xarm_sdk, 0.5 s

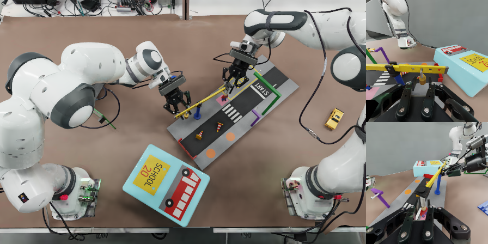R 414 -185 127, -75 43 -50, 49 87 0, 26. L 288 17 122, -71 -52 -47, -59 81 -1, 35. Camera -80 21 1045, 34 1 -94, 0 -100 -1
right.set_servo_cartesian([414.3, -184.6, 126.6, 180.0, -59.8, 150.4])
right.set_gripper_position(259)
left.set_servo_cartesian([288.3, 17.2, 122.4, -179.2, -61.8, -144.9])
left.set_gripper_position(356)

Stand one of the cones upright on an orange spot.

right.set_servo_cartesian([412.1, -181.9, 129.1, 179.7, -60.1, 150.7])
right.set_gripper_position(255)
left.set_servo_cartesian([288.4, 17.2, 122.4, -179.4, -61.8, -144.7])
left.set_gripper_position(360)
